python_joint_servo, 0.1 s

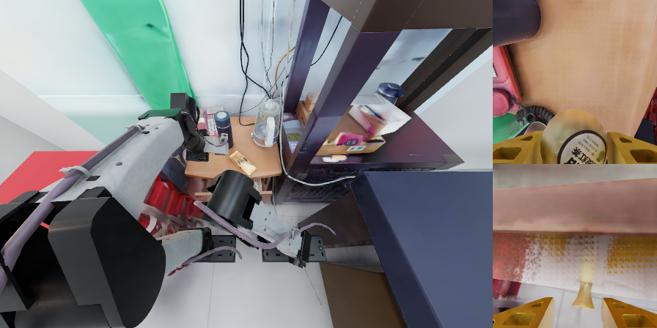R joints 69 133 13 69 33 53, 177 63 265, 70 30 -65, 17 -95 -25, 27. L joints 4 79 59 -47 2 92, 316 165 493, 39 -1 -92, -92 -2 -39, 34. Camera 0 5 914, 52 0 -85, 0 -100 -1
right.servo_j([1.208, 2.323, 0.218, 1.212, 0.580, 0.927])
right.gripper.move(0.027)
left.servo_j([0.069, 1.380, 1.038, -0.826, 0.040, 1.609])
left.gripper.move(0.034)

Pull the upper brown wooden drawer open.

right.servo_j([1.226, 2.058, 0.207, 0.886, 0.591, 0.980])
right.gripper.move(0.028)
left.gripper.move(0.032)
